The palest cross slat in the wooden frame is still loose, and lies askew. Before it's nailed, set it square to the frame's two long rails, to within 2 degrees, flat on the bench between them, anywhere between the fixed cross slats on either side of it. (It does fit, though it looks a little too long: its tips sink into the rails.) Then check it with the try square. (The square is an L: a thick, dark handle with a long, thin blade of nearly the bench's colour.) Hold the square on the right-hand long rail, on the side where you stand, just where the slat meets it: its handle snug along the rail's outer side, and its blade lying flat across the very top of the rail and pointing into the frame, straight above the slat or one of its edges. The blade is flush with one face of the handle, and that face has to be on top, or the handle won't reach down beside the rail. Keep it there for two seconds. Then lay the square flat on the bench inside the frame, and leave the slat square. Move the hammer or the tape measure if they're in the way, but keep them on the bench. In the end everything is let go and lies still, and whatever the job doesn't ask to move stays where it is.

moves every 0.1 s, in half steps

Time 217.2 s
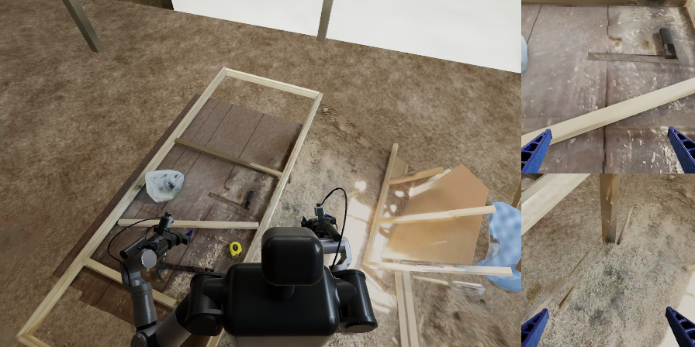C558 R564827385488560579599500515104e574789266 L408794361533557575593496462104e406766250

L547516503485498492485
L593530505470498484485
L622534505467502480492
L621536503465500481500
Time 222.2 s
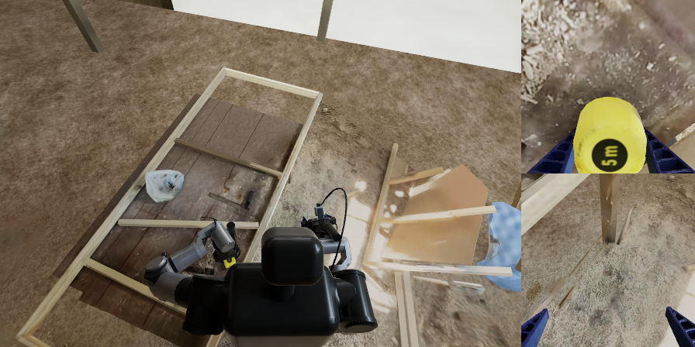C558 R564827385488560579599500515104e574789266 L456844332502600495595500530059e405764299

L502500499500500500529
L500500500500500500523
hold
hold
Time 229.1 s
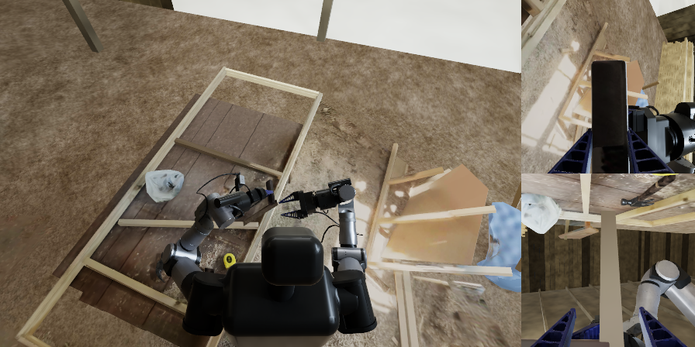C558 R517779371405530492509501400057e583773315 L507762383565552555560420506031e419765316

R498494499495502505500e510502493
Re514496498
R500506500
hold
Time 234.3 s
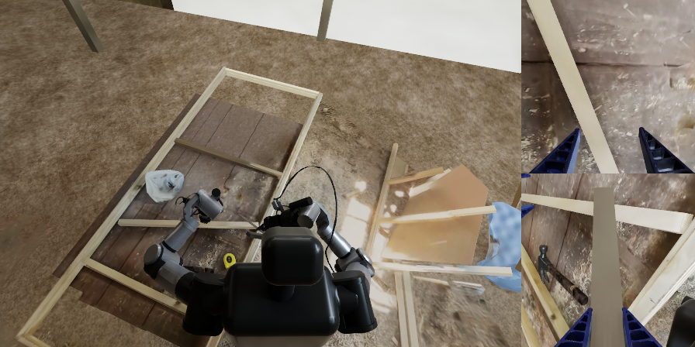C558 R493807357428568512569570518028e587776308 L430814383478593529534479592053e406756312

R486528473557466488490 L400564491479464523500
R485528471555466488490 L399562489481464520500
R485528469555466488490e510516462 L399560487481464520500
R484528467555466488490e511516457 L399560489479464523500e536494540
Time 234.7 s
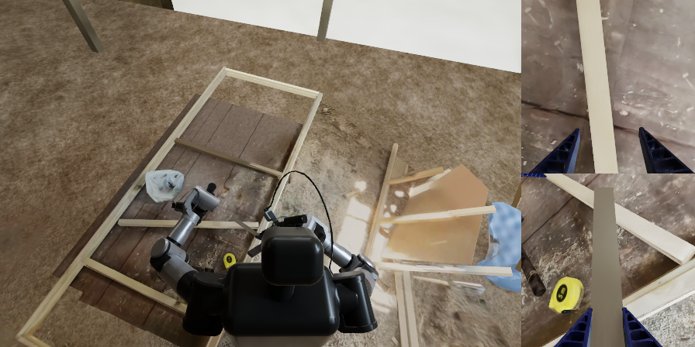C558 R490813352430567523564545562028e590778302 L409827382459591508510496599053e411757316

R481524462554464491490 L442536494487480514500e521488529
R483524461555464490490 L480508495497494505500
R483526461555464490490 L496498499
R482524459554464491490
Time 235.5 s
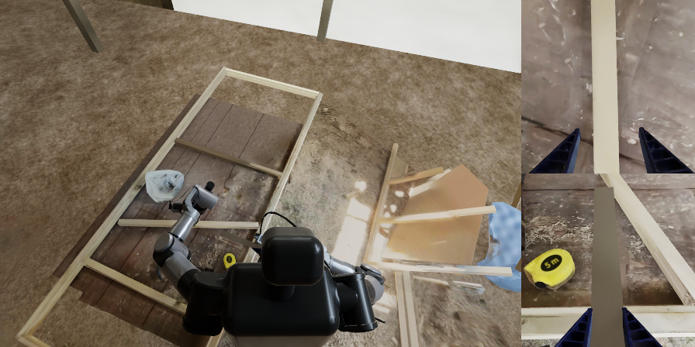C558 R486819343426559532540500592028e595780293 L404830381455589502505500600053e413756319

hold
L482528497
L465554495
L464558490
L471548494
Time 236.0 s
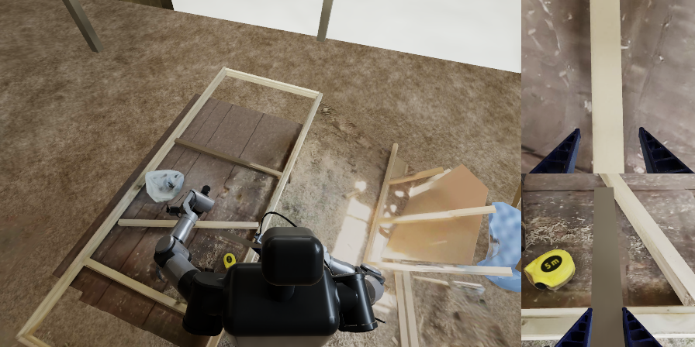C558 R486818343426559532540500592028e595780293 L398839381455589503505499600053e414758318

L482532497
L489520497
L496510499498498501460
L498504501499498502460
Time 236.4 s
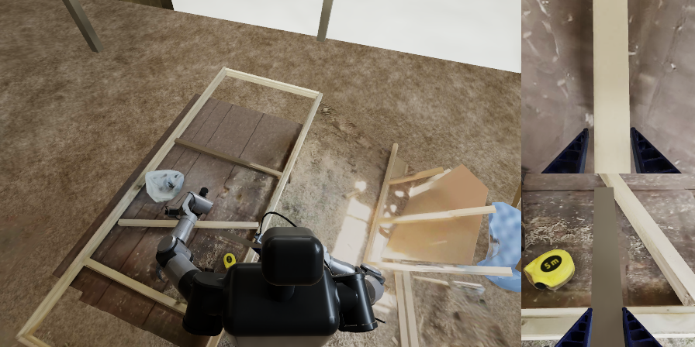C558 R486818343426559532540500592028e595780293 L396843380455589501504500600039e415759319

L501498504501500502462
L502500499500500500474
L502500499500500500474
L502500501500500500474
L502500501
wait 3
L501490504500502500490
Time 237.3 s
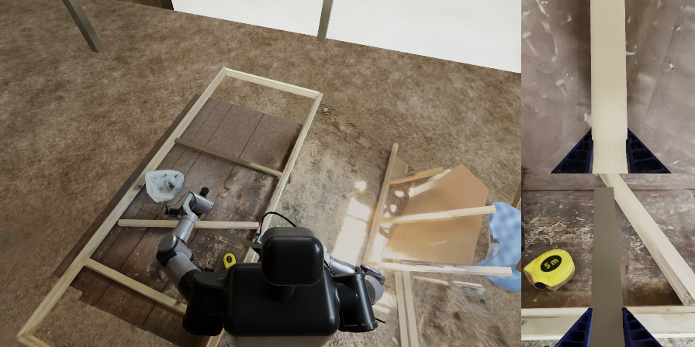C558 R486818343426559532540500592028e595780293 L396843380454589501504500600028e416759319

L502482508500504500490
L506482527502514499490
L508486543502520499490
L512492549502522499490
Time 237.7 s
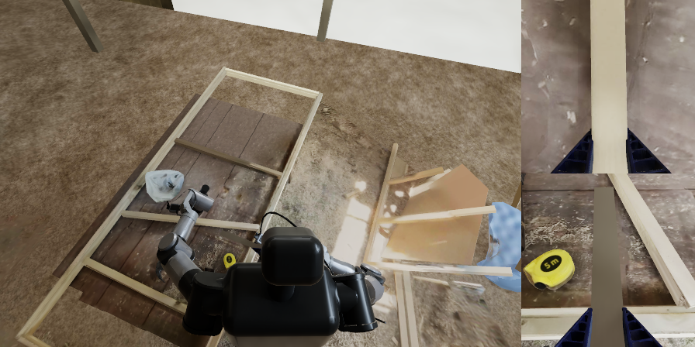C558 R486818343426559532540500592028e595780293 L398840386455589506515500599028e417757321

L514494550500524500490
L514496550501524502490
L516496549502522501490
L513500538500518500490
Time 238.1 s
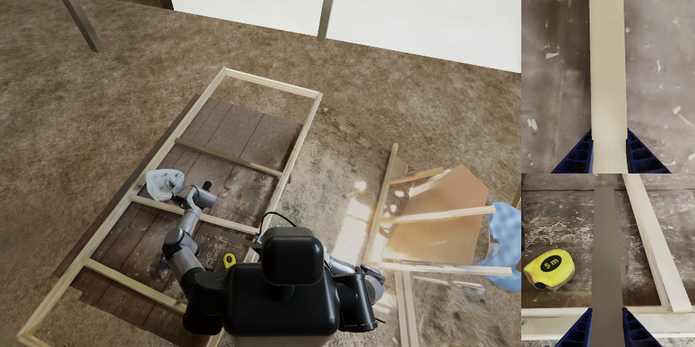C558 R486818343426559532540500592028e595780293 L400840395456589513530501595028e421756325

L514500534500516500490
L512502526502512499490
L510504522502510499490
L505502511
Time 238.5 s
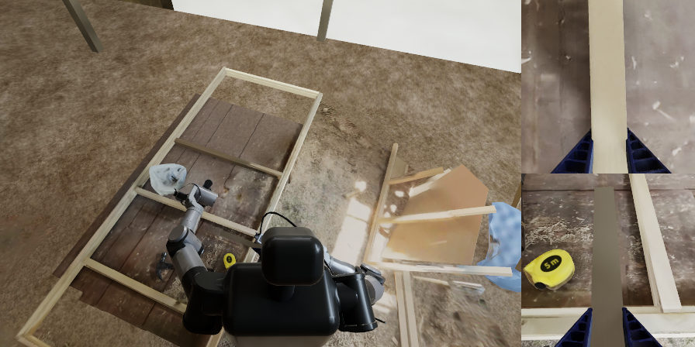C558 R486818343426559532540500592028e595780293 L402841399458589517538501592028e425756327

L504496507
L504496505
L504496505
L504496505
L504496505
L504496505
L503498503
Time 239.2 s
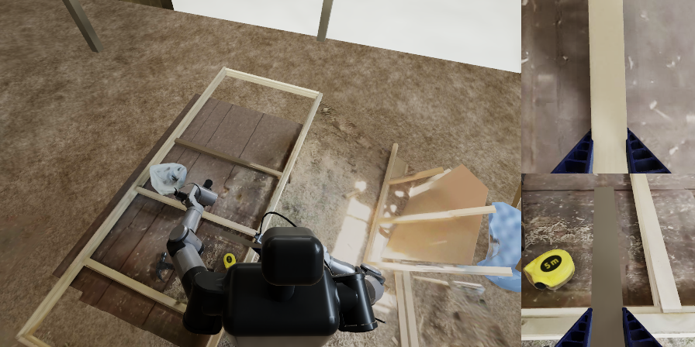C558 R486818343426559532540500592028e595780293 L402841400458589517539500592028e426755328

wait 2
L500494500500488500490
L497490497500478500490
L496486493500472500490
L493484490500470500490
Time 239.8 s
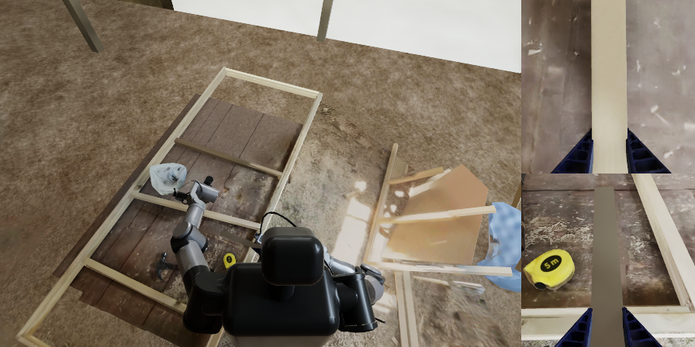C558 R486818343426559532540500592028e595780293 L402839400456589511524500597028e428754330

L496466495502482501490
L498450499505494503490
L501436504507498504490
L504432501507500504490
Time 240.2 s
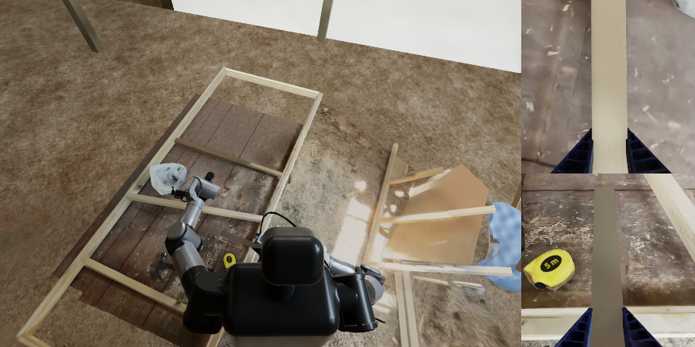C558 R486818343426559532540500592028e595780293 L403828400454588512519496598028e424751329

L505428505507502504490
L505430503507500504490
L502460501
L498488501
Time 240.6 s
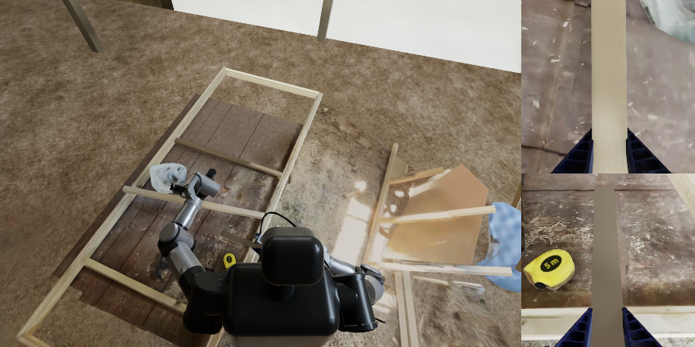C558 R486818343426559532540500592028e595780293 L405817401452586516520493598028e419749328

L495500495
L493500496
L493500496
L493500496
L493500496
L493500498
L493500498
L495500497
L496500499
L496500499
L496500499
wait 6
L524476510506508498490
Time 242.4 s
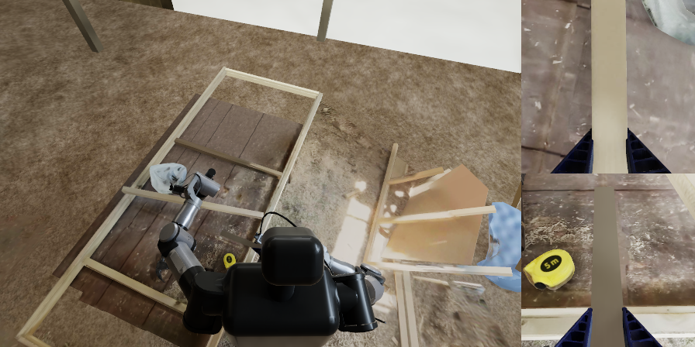C558 R486818343426559532540500592028e595780293 L404817400452586516519493598028e419749328

L550450521514516498490
L565444531518520497490
L563452532518522497490
L561468539517520495490
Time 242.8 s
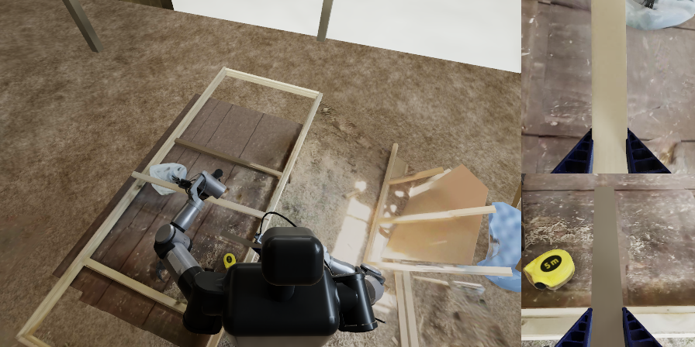C558 R486818343426559532540500592028e595780293 L417806407457584533533480592028e416747327

L562482549517520493490
L564496557514520492490
L566504562516520491490
L561510562514520492490
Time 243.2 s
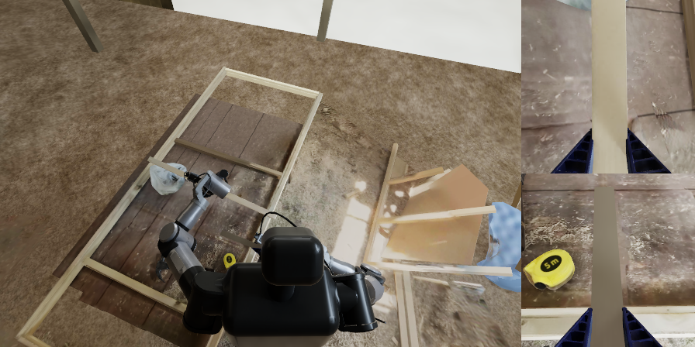C558 R486818343426559532540500592028e595780293 L429806419468582549544467584028e420749328

L559512562514520490490
L551518556514516490490
L545528548510514491490
L535542536505512488490
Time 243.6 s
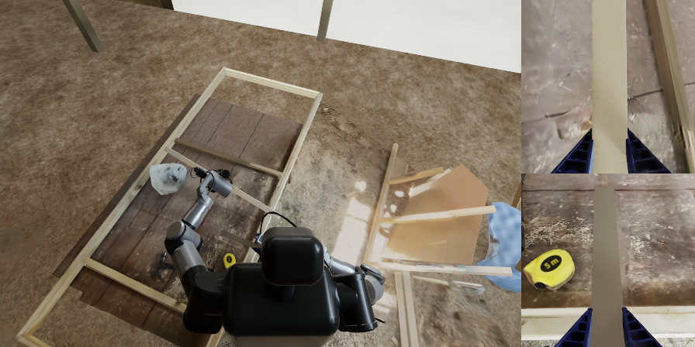C558 R486818343426559532540500592028e595780293 L439809430479579558551458575028e424751330

L529550527504510486490
L515560516502506487490
L511568509500504485490
L505560505499502488490
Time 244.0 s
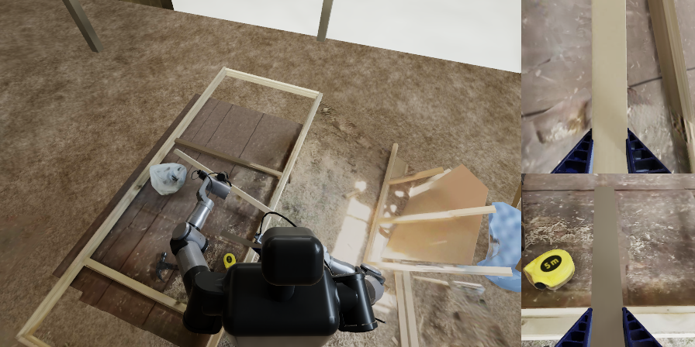C558 R486818343426559532540500592028e595780293 L443822434492579561551451571028e429755330

L503550503498500492490
L503540503498498494490
L504534501498498494490
L505516503
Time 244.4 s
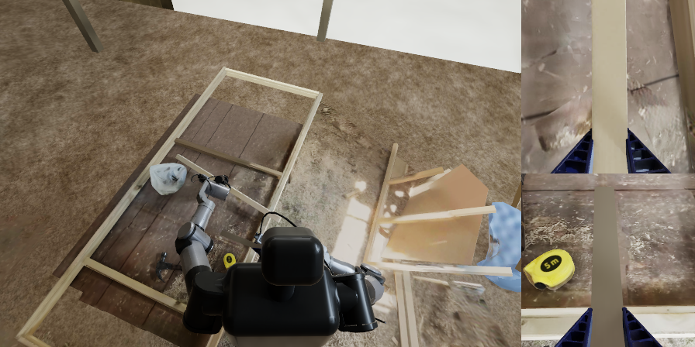C558 R486818343426559532540500592028e595780293 L443830434494580559549451572028e433756331

L505502503
L507494504
L507496502
L507498502
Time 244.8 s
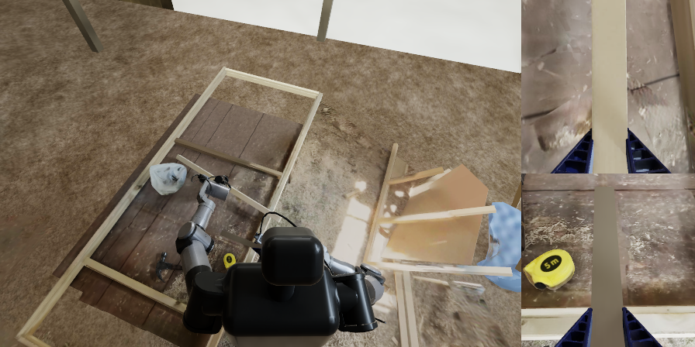C558 R486818343426559532540500592028e595780293 L443831434494580559548450572028e433756331

hold
hold
L504498501
L504498501
L504500501
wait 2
L501500498499496498490
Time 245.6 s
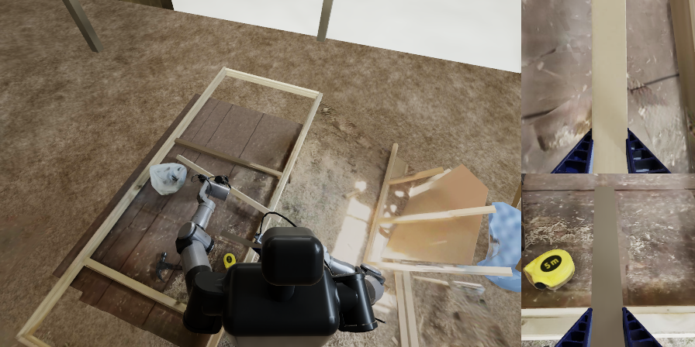C558 R486818343426559532540500592028e595780293 L443831434494580559548450572028e433756331

L499500496499494498490
L500500494500494500490
L498498492500492500490
L498500492500494500490
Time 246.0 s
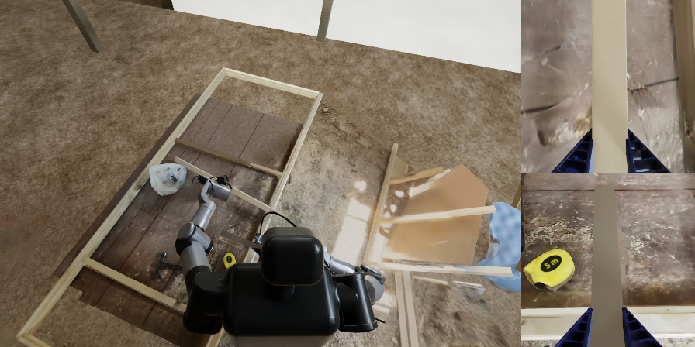C558 R486818343426559532540500592028e595780293 L443830434492580559544449574028e433757330

L495502491498494501490
L495504489498492501490
L495504489498494501490
L496504487498496501490
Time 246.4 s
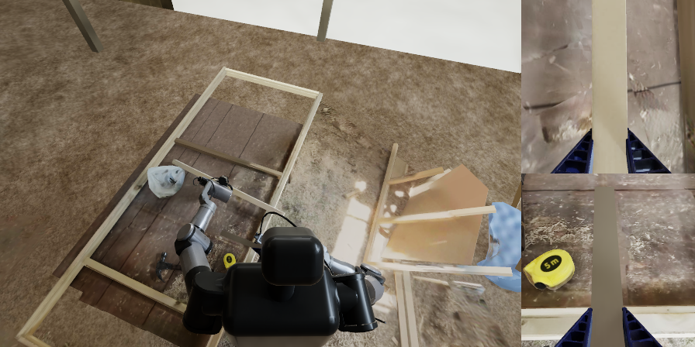C558 R486818343426559532540500592028e595780293 L443830432489580559540450576028e432758330

L496504487498494501490
L496504487498494501490
L496504487
L497504490
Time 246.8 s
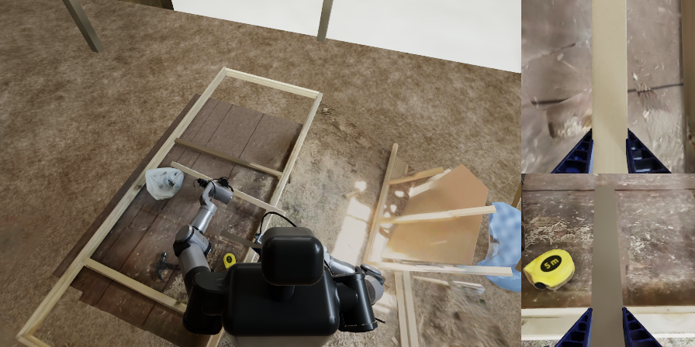C558 R486818343426559532540500592028e595780293 L443830431488580558538450577028e431758328

L496504495
L496504495
L496504495
L497504497
L497504497
L497504497
L499504496
L499504496
L499502496
L499502496
L499502496
L499502498
L499502498
L499504496
L499502496
L499502498
hold
L498502499
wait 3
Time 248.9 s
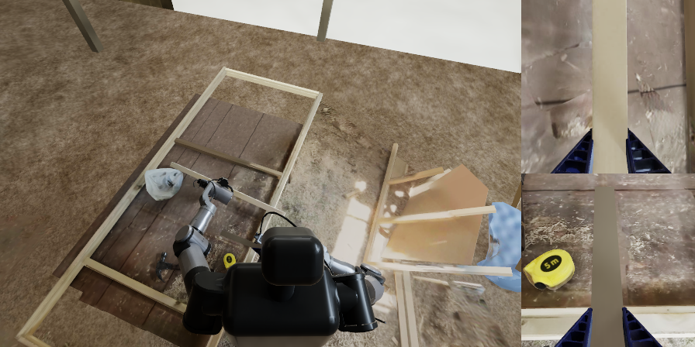C558 R486818343426559532540500592028e595780293 L442830430487581558538450578028e430759328

L500502494500496500490
L502502491
L501504489
L500502492
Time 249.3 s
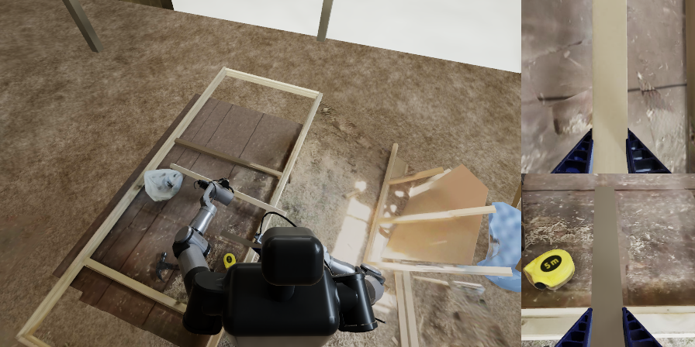C558 R486818343426559532540500592028e595780293 L443830429486580558537450578028e430759328

L499488498499500504490
L499474504498502509490
L497446511498506513490
L496426516496508516490
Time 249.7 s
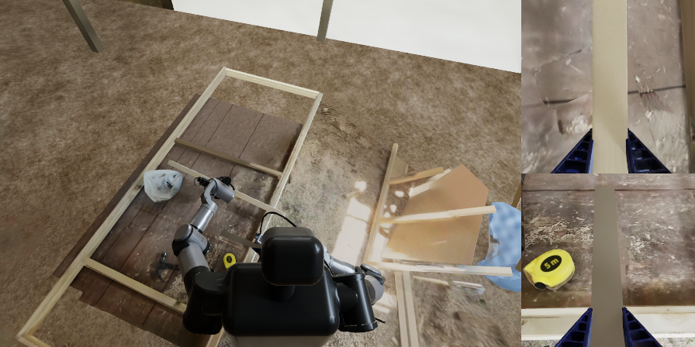C558 R486818343426559532540500592028e595780293 L441824429481581555542455579028e430756329

L487414504494500516490
L477412486493492519490
L468422474490490517490
L462430467490490515490
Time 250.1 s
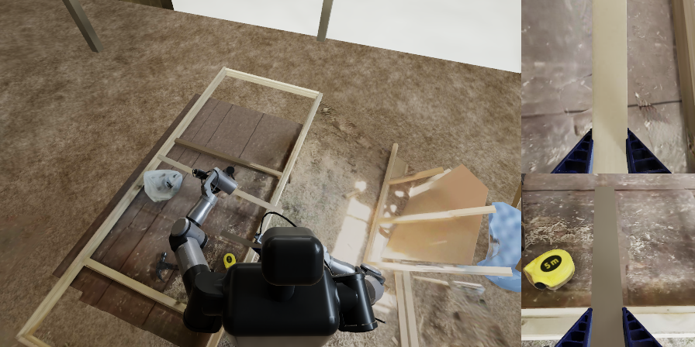C558 R486818343426559532540500592028e595780293 L435808424468582547542467585028e428749332

L447454453487488512490
L440472444484488511490
L432488436484486509490e471500485
L428494431483484507490e467502480
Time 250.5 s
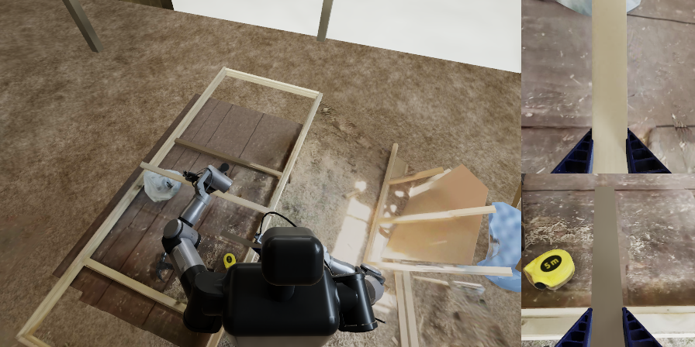C558 R486818343426559532540500592028e595780293 L422803412458584533534481592028e422746331

L430502429483484505490
L430508430485484504490
L435524431486482502490
L438534430485482500490
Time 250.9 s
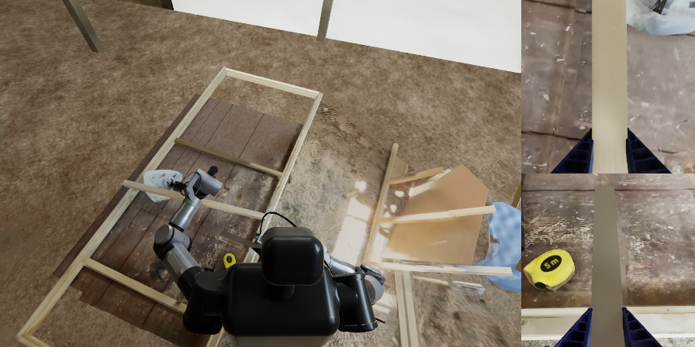C558 R486818343426559532540500592028e595780293 L407807397453587517522493597028e415747325

L443546431487482499490
L443552433489480499490
L457560446493486496490e471504473
L465564458495490495490e476504476
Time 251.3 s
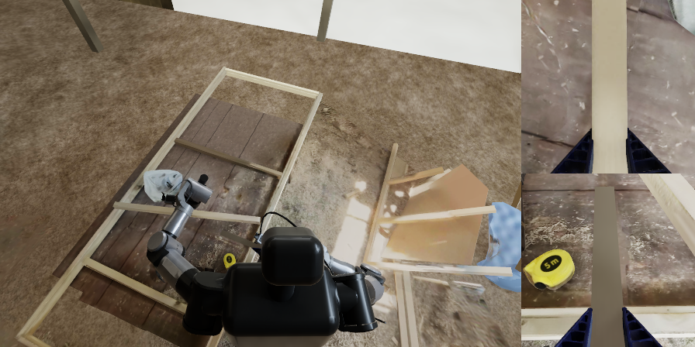C558 R486818343426559532540500592028e595780293 L399817386454589507511498599028e409749320

L473568470
L484570480
L495564489499502498490
L495556491499504498490
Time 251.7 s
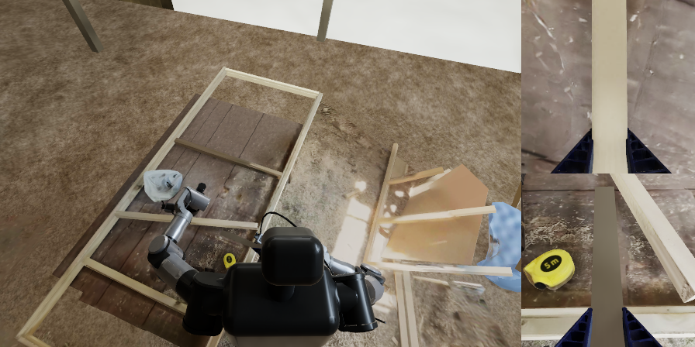C558 R486818343426559532540500592028e595780293 L395831381455589505510500600028e409753317

L495550495500506500490
L497550497
L497528497
L499508496
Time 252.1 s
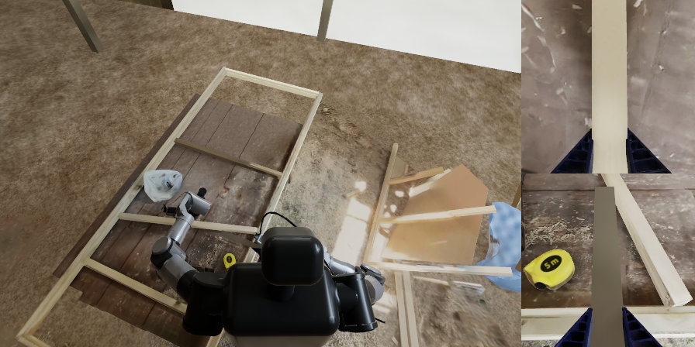C558 R486818343426559532540500592028e595780293 L395839381456589506512500599028e411756316

hold
hold
L498500501499512502490
L498502501499524502490
L499502502500528500490
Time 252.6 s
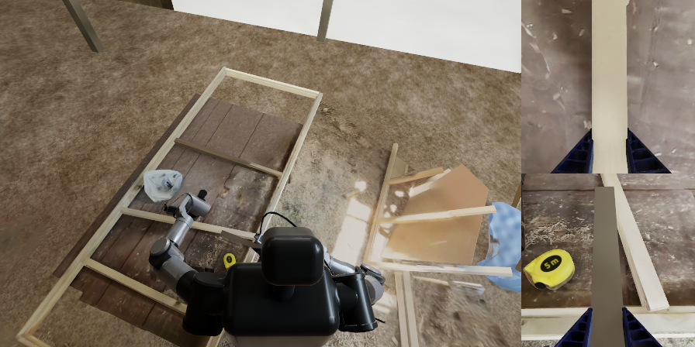C558 R486819343426559532540500592028e595780293 L395840381456589509520500598028e410756315

L499504502500530500490
L501506502500524500490
L499508498500518500490
L500506500500510500490
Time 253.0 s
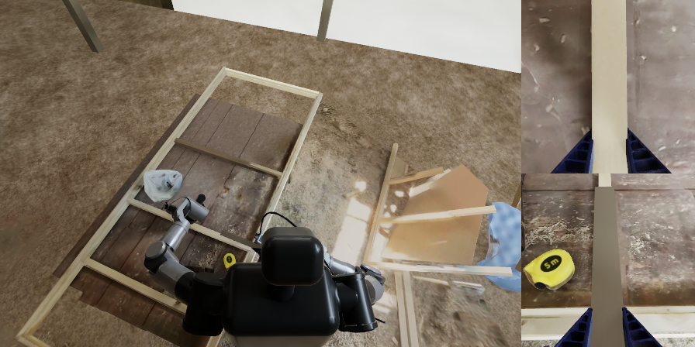C558 R486819343426559532540500592028e595780293 L394841382458589517538500593028e406756311

hold
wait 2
L500502500
L500504500
L500506500500500500530
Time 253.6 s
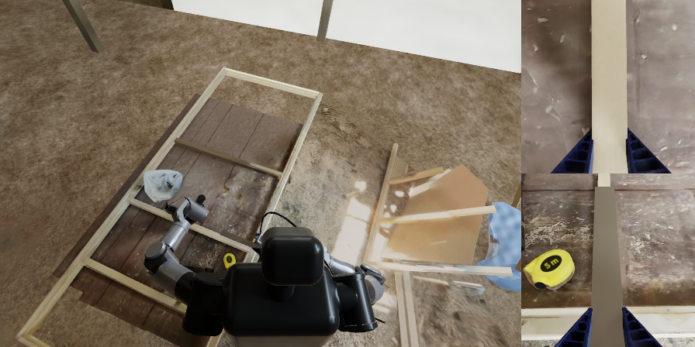C558 R486819343426559532540500592028e595780293 L394841382458589517539500592028e406756311

L500506500500500500530
R480522504500498500490 L499504498500500500523
R461546509501496502490
R469558507 L509486495
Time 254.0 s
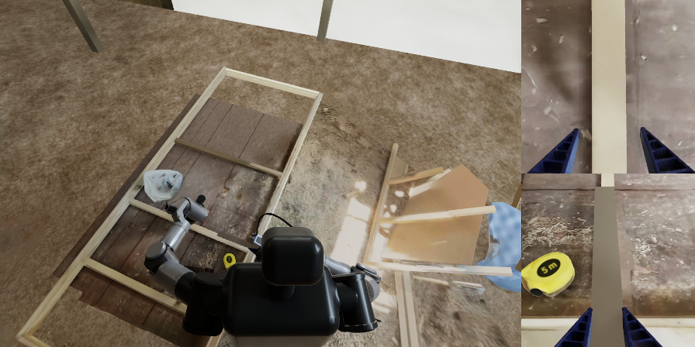C558 R481823344425558531538500592028e592781294 L394842382458589518538500592056e406756311

R485562506 L516470491
R492546502 L518448491
R496530501 L519434486
R496512501 L505414490
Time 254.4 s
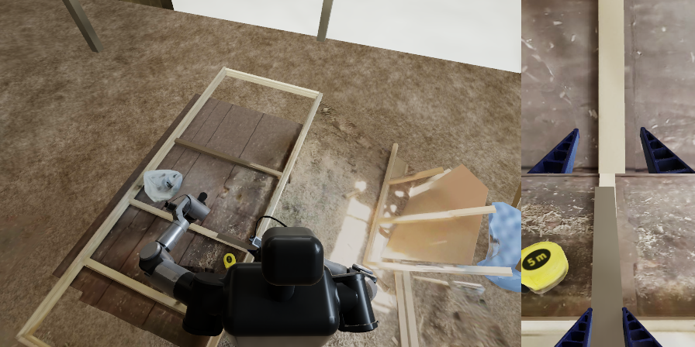C558 R479832345425558531538500592028e589782293 L397832380458589517538500592056e402752310

R499504498 L493402490
L483394492
L483394492
L491438496
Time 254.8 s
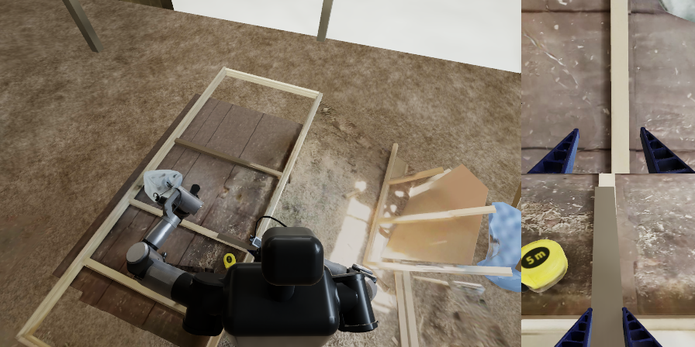C558 R479833345425558531538501592028e589783293 L394809377458589517538500592056e396741308

L499482502
L501502498
L501502498
L501502498
L501502496
L501502496
L501502498
L501502498
L501502496
L501502496
L501502498
L501502498
L501502496
L501502496
hold
L501502498
L501502498
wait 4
R497500503
R493500504
R491502505
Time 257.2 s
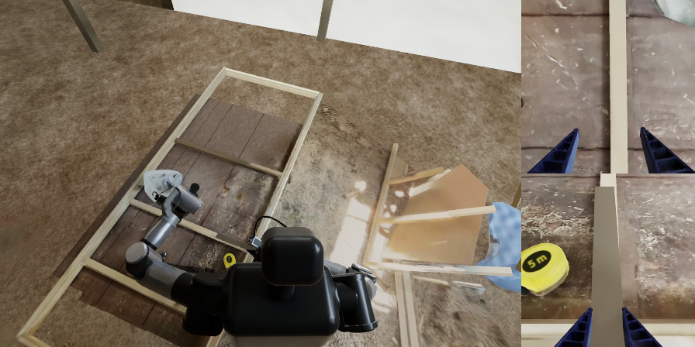C558 R478832345424558531538501592028e588783293 L394808378458589518539500592056e396740307

R491502505
R491502505
R491502507
R491502507
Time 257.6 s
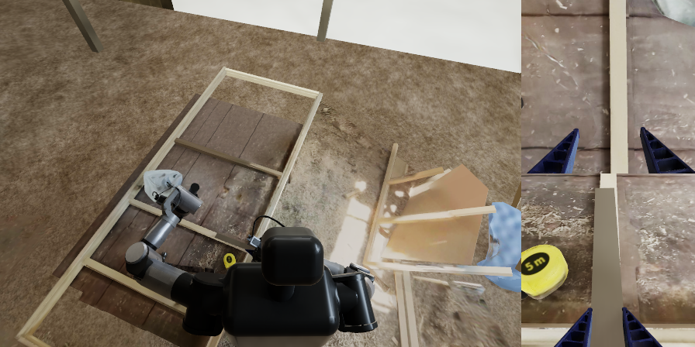C558 R477833346425559530538501593028e587783294 L394808377458589517539500592056e396740307

R500500500
R500500500
hold
hold
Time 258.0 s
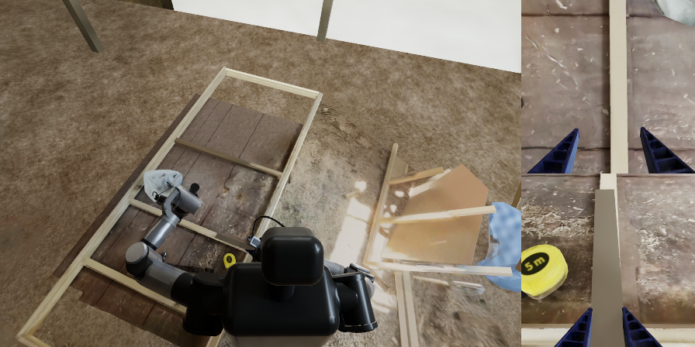C558 R477833346425558531538500593028e587783294 L394808377458589517539500592056e396740307

hold
R500504500
R500506500
R500506500
R500500500
